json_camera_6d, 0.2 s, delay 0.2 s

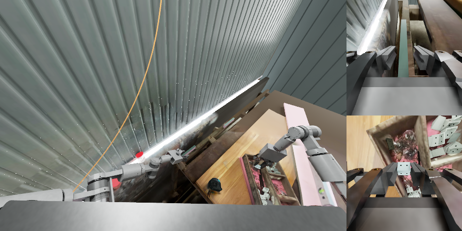R 572 332 791, -1 73 69, 88 33 -34, 27. L 99 318 972, 60 13 79, 63 53 -57, 40. Base. Camera 907, 1 -72 -69
{"right": {"position": [0.572, 0.332, 0.791], "rotation": [0.473, -0.602, 0.644, 0.881, 0.333, -0.336], "gripper": 0.027}, "left": {"position": [0.099, 0.318, 0.972], "rotation": [0.498, -0.835, -0.235, 0.629, 0.534, -0.565], "gripper": 0.040}, "base": [0.000, 0.000, 0.000]}

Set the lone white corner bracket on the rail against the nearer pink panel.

{"right": {"position": [0.563, 0.317, 0.787], "rotation": [0.498, -0.591, 0.634, 0.867, 0.353, -0.352], "gripper": 0.016}, "left": {"position": [0.098, 0.320, 0.972], "rotation": [0.501, -0.833, -0.234, 0.627, 0.536, -0.565], "gripper": 0.040}, "base": [0.000, 0.000, 0.001]}
